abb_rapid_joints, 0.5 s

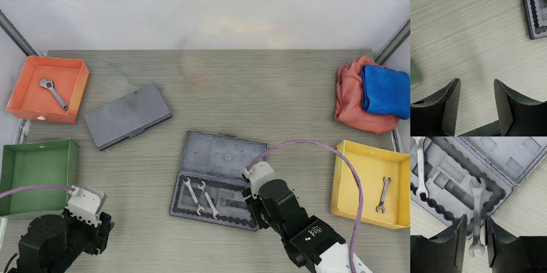R joints 34 76 40 -16 1 5, 258 -129 77, 52 33 -79, 50 -87 -4, 21. L joints -17 39 32 -36 3 5, 211 238 134, 68 -27 -68, -37 -93 0, 45. Camera 135 -7 863, 37 1 -93, 1 -100 0
T_ROB_R: MoveAbsJ [33.9,75.8,39.8,-15.6,0.6,4.6], vmax, fine, tool0;
T_ROB_R: g_MoveTo 20.9;
T_ROB_L: MoveAbsJ [-17.0,38.8,32.1,-36.1,3.5,4.6], vmax, fine, tool0;
T_ROB_L: g_MoveTo 45.0;

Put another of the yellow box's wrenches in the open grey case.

T_ROB_R: MoveAbsJ [46.8,87.3,43.6,-2.6,12.2,14.5], vmax, fine, tool0;
T_ROB_R: g_MoveTo 4.7;
T_ROB_L: g_MoveTo 44.4;
